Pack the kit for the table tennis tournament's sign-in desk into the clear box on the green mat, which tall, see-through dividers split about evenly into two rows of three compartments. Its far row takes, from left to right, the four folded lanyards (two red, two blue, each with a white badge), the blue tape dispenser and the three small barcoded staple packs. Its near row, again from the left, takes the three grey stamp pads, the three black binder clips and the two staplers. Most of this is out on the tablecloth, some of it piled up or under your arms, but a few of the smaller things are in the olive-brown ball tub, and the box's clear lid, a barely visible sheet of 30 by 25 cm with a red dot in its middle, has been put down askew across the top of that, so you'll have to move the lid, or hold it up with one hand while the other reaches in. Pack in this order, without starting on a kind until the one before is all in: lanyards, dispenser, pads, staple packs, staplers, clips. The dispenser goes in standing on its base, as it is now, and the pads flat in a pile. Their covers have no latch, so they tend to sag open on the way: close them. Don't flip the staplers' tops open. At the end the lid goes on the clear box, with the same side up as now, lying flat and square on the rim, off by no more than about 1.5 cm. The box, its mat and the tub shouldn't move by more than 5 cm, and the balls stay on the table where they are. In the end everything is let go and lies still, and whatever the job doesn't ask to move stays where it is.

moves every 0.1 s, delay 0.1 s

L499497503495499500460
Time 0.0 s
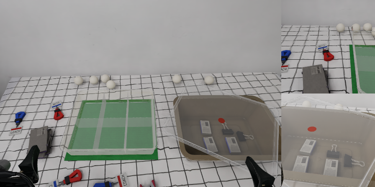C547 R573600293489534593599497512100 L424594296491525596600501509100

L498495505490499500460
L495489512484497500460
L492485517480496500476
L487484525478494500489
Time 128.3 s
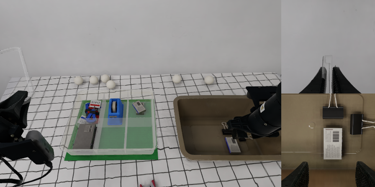C547 R570614315500598520600500500046 L433569317506501600501600498006

R502515500
R503515500499502500500
R503516499
R503515499
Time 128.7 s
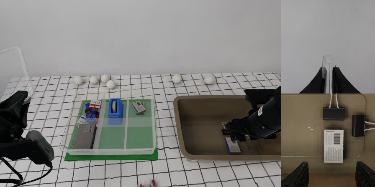C547 R570617315500598520600500500046 L433569317506501600501600498006

R503512499
R503509499
R503507499
R503507499
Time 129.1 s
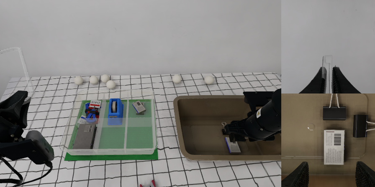C547 R570618315499598520600501500046 L433569317506501600501600498006

R503507499
R503507499
R503505499
R502503500
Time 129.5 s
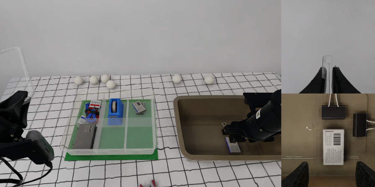C547 R570619315500598519600501499046 L433569317506501600501600498006

hold
hold
hold
hold
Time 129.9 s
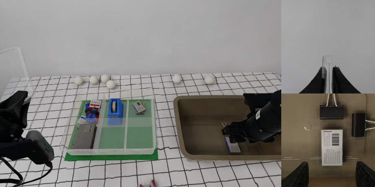C547 R571620315500598519600500499046 L433569317506501600501600498006

R500508502
R501517505
R501525505
R501529505
R500527504
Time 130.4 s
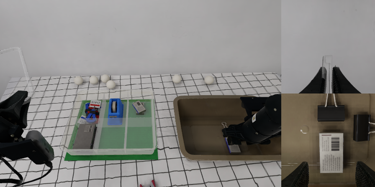C547 R571627316500598518600500499046 L433569317506501600501600498006

R500524503
R499517502
R499512502
R500506501501500500494
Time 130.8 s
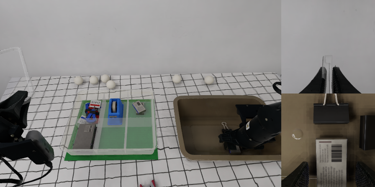C547 R571634316500598519600500498046 L433569317506501600501600498006

R499503501501500500494
R499501500500500500488
R499500500500500500488
R499500500500499500488
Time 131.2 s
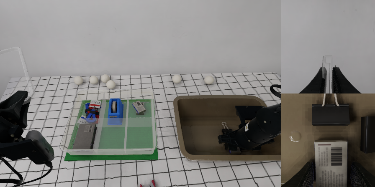C547 R571635317500598519600500498032 L433569317506501600501600498006

R499500500500499500488
R499500500500499500488
R499500500500500500494
R499500500500500500494
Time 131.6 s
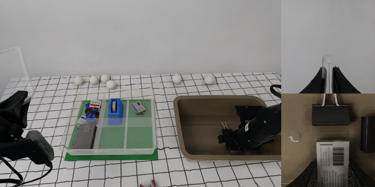C547 R571635317500598519600500498029 L433569317506501600501600498006

R500492500500500500494
R500484500500500500504
R500469499
R499455501501498500500
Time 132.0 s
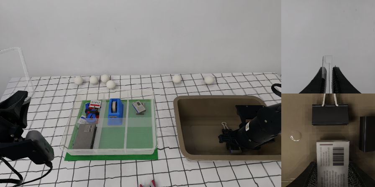C547 R571631316501598519600500498029 L433569317506501600501600498006

R492447504500495501500
R485444507500493501500
R487461505500494501500
R492478501500497500500
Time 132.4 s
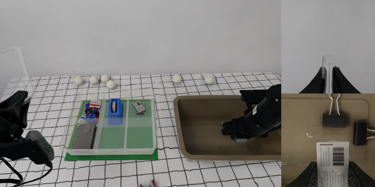C547 R568616319499598519600500504029 L433569317506501600501600498006

R497491499
R498494499
R499494501
R499494502
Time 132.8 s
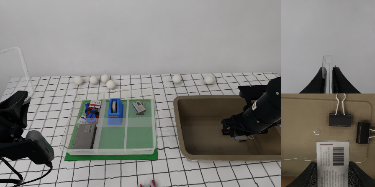C547 R568615318499598518600500505029 L433569317506501600501600498006

R499495502
R499496501
hold
hold
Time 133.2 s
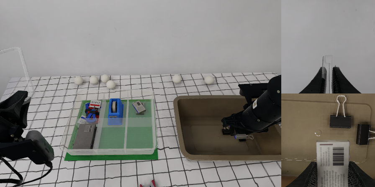C547 R568614318499598519600500505029 L433569317506501600501600498006

hold
hold
R493490503500497500500
R486479507500493500500
R475477512500490500500
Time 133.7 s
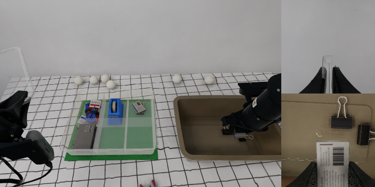C547 R566611320499598519600500507029 L433569317506501600501600498006

R468482515499489500500
R466489515498490500500
R464497515497490500500
R462500516497490500500
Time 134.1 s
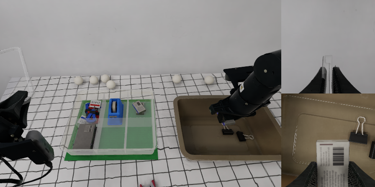C547 R555605325497598520598499518029 L433569317506501600501600498006

R462502516498490500500
R461503517498490500500
R461503518498490500500
R462504517498490500500
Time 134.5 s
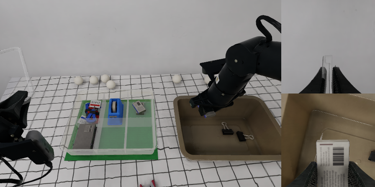C547 R542604332495598519596499529029 L433569317506501600501600498006

R462504517498489500500
R461504517498489500500
R461504517498489500500
R461505516499489500500
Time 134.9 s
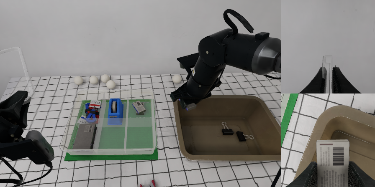C547 R530604339493598518592499540029 L433569317506501600501600498006

R461505517500489500500
R462505516500489500500
R462506517501489501500
R461507517502489502500
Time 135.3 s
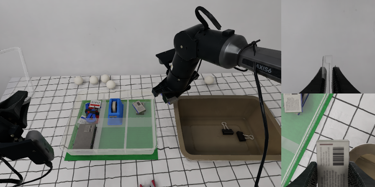C547 R517604345490598519587499550029 L433569317506501600501600498006

R462507517502489502500
R461511517502488502500
R462515516502488502500
R463517515502489502500
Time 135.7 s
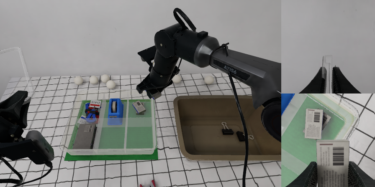C547 R504606352485596522580499560029 L433569317506501600501600498006

R469527513501489500500
R475535510500489499500
R482537507499490499500
R489540505497493498500
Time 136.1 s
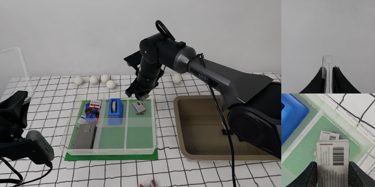C547 R496615355484597520573498568029 L433569317506501600501600498006

R493541504496496498500
R495534503496498498500
R497527501495499498500
R497516501497499499514
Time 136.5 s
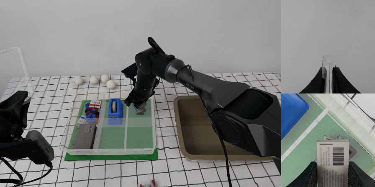C547 R495626356486598516571499570029 L433569317506501600501600498006

R499508499498499499508
R499497499500499500500
R500489499501499501500
R499475498503499504500
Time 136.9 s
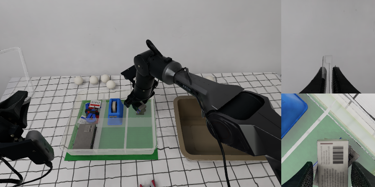C547 R494627356486598515571499570038 L433569317506501600501600498006

R499461498506499506500
R499452499508499507500
R498450501510499508500
R498468501507499506500
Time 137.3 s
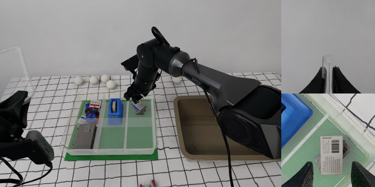C547 R495612356481596522572498570038 L433569317506501600501600498006

R498485500503499503500
R498499500
R499504499
R499504499
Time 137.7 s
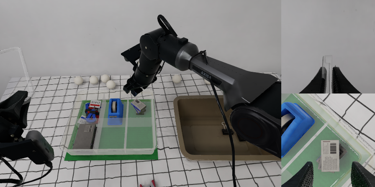C547 R494607356478594526572498570038 L433569317506501600501600498006

R499504499
R499503499
R499503500
R500503500
R500503500
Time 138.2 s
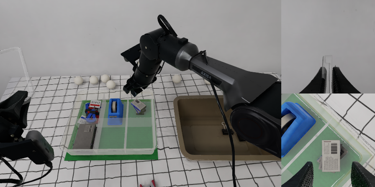C547 R494608356478594525571498570038 L433569317506501600501600498006

hold
hold
R501494494500501500507
R502487487499502500507
R504485474498504500500
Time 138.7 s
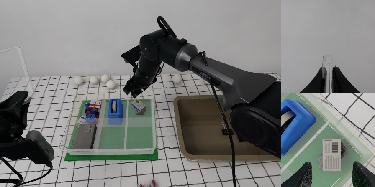C547 R494608355479595523571498571043 L433569317506501600501600498006

R505484463498506500500
R505487463498506500500
R505491464499506500500
R506493463499506500500
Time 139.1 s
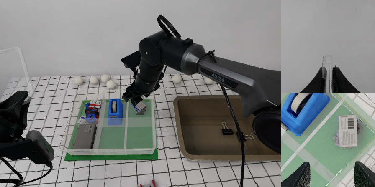C547 R496605342481596520574501567044 L433569317506501600501600498006

R507494465499506500500
R506494463499507500500
R506494462499507499500
R506494464499507499500
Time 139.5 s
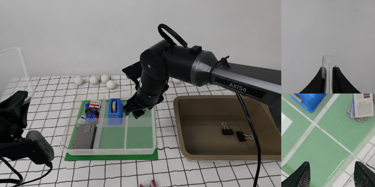C547 R498605328484597518578502562044 L433569317506501600501600498006

R506494464499507500500
R507495462499507500500
R506496464499507500500
R506496463499507499500
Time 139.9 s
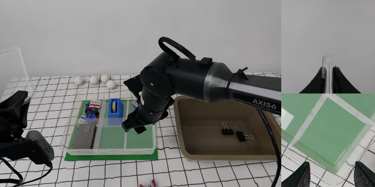C547 R500605315486598516582502557044 L433569317506501600501600498006

R507496462499507499500
R507496464499506499500
R508497463498507499500
R508499461498507499500
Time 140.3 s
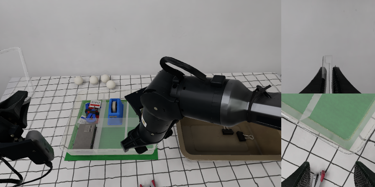C547 R501605302488598514585503552044 L433569317506501600501600498006

R509500462498507498500
R510503462498507498500
R510507462498507498500
R509508464498507498500
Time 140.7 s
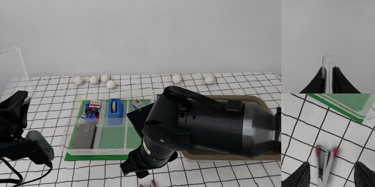C547 R503606289491599511589503546044 L433569317506501600501600498006

R508514468499507498500
R506517475499506499500
R504518480500506499500
R503515485500505500500
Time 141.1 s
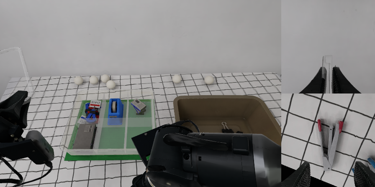C547 R505612278495599509591501541044 L433569317506501600501600498006

R501514491500504500500
R501514496500503500500
R501513499
R501512499501502499500
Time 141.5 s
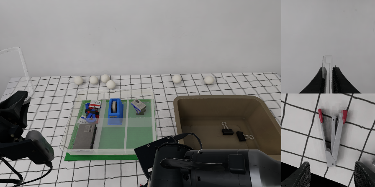C547 R505616275494599508593502538044 L433569317506501600501600498006

R501511499501502499500
R501510500500502499500
R501510500
R501510500500502499500
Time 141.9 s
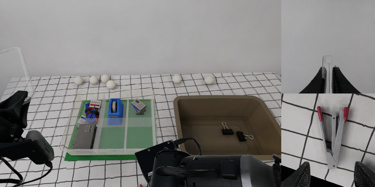C547 R505619275495600508593502537044 L433569317506501600501600498006

R501507500
R502504501
R502502501
R502502501
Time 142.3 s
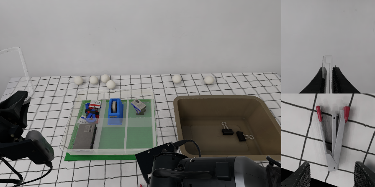C547 R505620275495600508593502536044 L433569317506501600501600498006

R501502501
R501502501
R501501501
hold
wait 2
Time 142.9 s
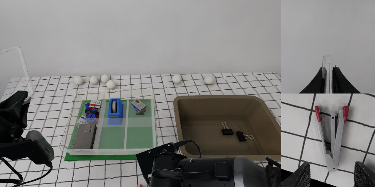C547 R506621275495600508594501535044 L433569317506501600501600498006

hold
hold
R499508503
R497516507500499499500
R496525507500498499500
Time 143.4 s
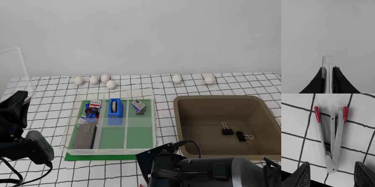C547 R505623275496600508594501535044 L433569317506501600501600498006

R496529507
R497527505501498501500
R498523504
R498517503
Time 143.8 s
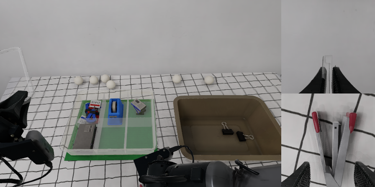C547 R505632276497600508593500537044 L433569317506501600501600498006

R499512502
R499507502500500501495
R500503502500500500495
R500501502500500500490
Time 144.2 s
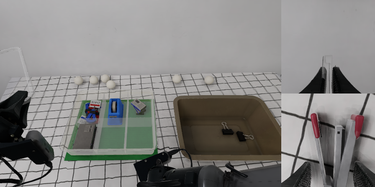C547 R504635276496600509592500538040 L433569317506501600501600498006

R500500502500501500490
R500499502500500500490
R500499502500500500490
R500499502500500500490
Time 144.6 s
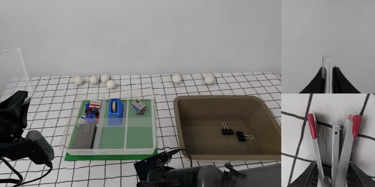C547 R505635276496600509593500538026 L433569317506501600501600498006

R500499501500500500490
R499499501500500500490
R499499501500500500490
R499499500500500501490
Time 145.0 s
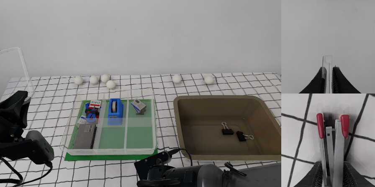C547 R505635277496600509593500537019 L433569317506501600501600498006

R499499500500500501491
R499500500500500501495
R500500500500500500495
R500494500500500500495
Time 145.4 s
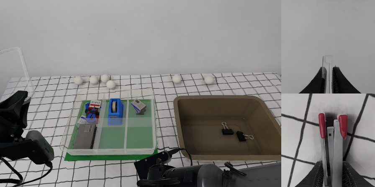C547 R505635277496600509593500537018 L433569317506501600501600498006

R500488500500500500505
R500477501500502500500
R499466502500504501500
R498458508500507501500
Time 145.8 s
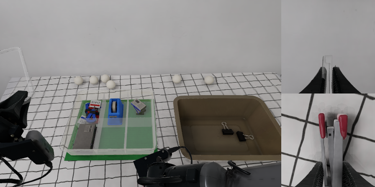C547 R504631277496600509593500537018 L433569317506501600501600498006

R498455514500508501500
R499468511499506500500
R501482505499503500500
R501493500
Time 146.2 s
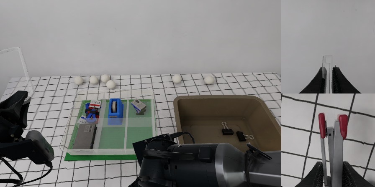C547 R503620281497600509595500531018 L433569317506501600501600498006

R500496499
R500496499
R500496499
R499496499
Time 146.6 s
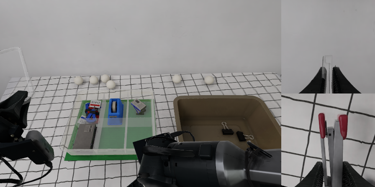C547 R504620281497600509595500530018 L433569317506501600501600498006

R499497499
hold
hold
hold
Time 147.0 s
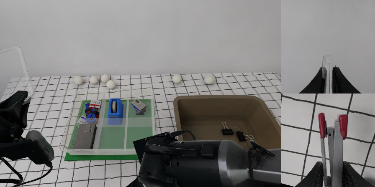C547 R504619281496600509595501530018 L433569317506501600501600498006

hold
R499492508500503500500
R497483516500505500500
R496482528500507500500
R495487537500507499500
R497494534500506499500
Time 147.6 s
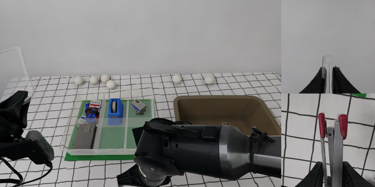C547 R501613289495599510597502523018 L433569317506501600501600498006

R497501535499506498500
R496503537499506498500
R495504535499506498500
R495505537500506499500
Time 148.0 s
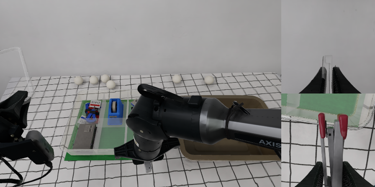C547 R499612301496599510599502516018 L433569317506501600501600498006

R495506539500507499500
R496506536500506499500
R496510537500506499500
R495515538500507500500
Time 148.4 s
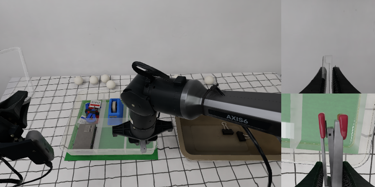C547 R497612313497599511600502509018 L433569317506501600501600498006

R495516534500506500500
R498528521499504499500
R499538510498502498500
R499537504498501498500
